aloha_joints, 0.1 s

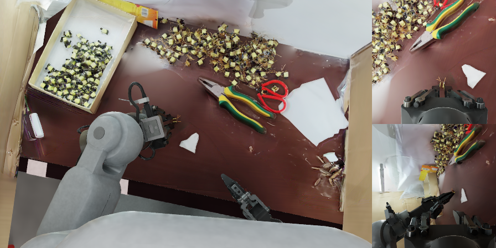R joints 52 -63 -147 117 86 -21 -29, 189 -99 120, 68 68 -28, -18 -21 -96, 48. L joints 76 -84 -10 -112 67 34 65, 329 27 14, 34 -33 -88, -91 -36 -22, 11. Camera 117 -20 1079, 19 1 -98, 7 -100 0
[1.329, -1.470, -0.178, -1.957, 1.167, 0.595, 1.137, 0.12, 0.909, -1.094, -2.574, 2.046, 1.495, -0.360, -0.500, 0.54]

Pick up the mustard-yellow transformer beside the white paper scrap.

[1.330, -1.470, -0.178, -1.957, 1.167, 0.595, 1.137, 0.00, 0.909, -1.094, -2.574, 2.046, 1.495, -0.360, -0.500, 0.53]
